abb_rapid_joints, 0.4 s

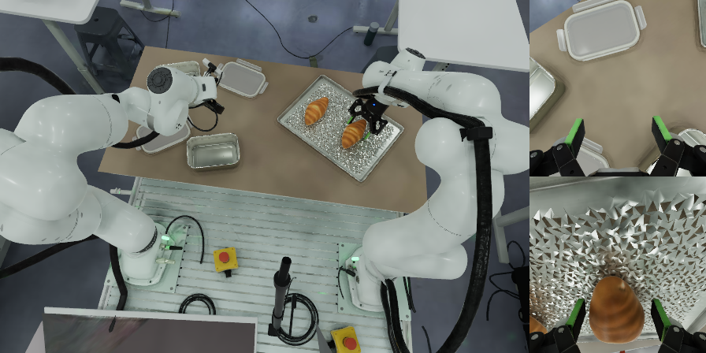R joints -7 16 10 -122 15 120 38, 492 -329 15, -28 26 -93, -68 -73 0, 83. L joints -21 -16 0 -156 -1 170 14, 476 225 131, 47 -19 -86, -52 -85 -10, 83. Camera -178 -18 1060, 39 2 -92, 11 -99 2
T_ROB_R: MoveAbsJ [-7.3,15.8,9.7,-121.9,15.0,120.3,37.5], vmax, fine, tool0;
T_ROB_R: g_MoveTo 83.2;
T_ROB_L: MoveAbsJ [-21.2,-16.3,0.5,-156.4,-0.8,170.4,14.2], vmax, fine, tool0;
T_ROB_L: g_MoveTo 83.2;

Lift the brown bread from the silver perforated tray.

T_ROB_R: MoveAbsJ [-7.3,15.8,9.7,-121.9,15.2,120.4,37.7], vmax, fine, tool0;
T_ROB_R: g_MoveTo 39.2;
T_ROB_L: MoveAbsJ [-11.4,-16.7,-13.4,-150.6,7.4,158.7,-8.3], vmax, fine, tool0;
